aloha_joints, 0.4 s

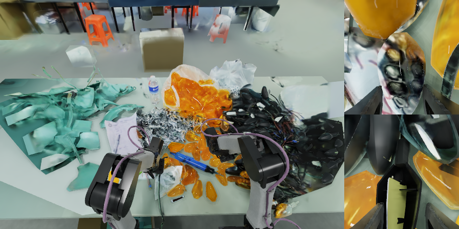R joints 15 117 63 -30 44 99, 367 -253 27, 24 -65 -72, -97 -14 -20, 38. L joints -16 98 44 -23 -4 -11, 297 154 12, 24 0 -97, -9 -100 -2, 37. Camera -62 75 827, 67 -2 -74, -2 -100 0
[-0.285, 1.714, 0.771, -0.394, -0.068, -0.189, 0.42, 0.258, 2.035, 1.092, -0.532, 0.760, 1.720, 0.42]

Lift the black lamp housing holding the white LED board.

[-0.285, 1.715, 0.771, -0.389, -0.067, -0.189, 0.35, 0.258, 2.035, 1.097, -0.533, 0.749, 1.721, 0.21]
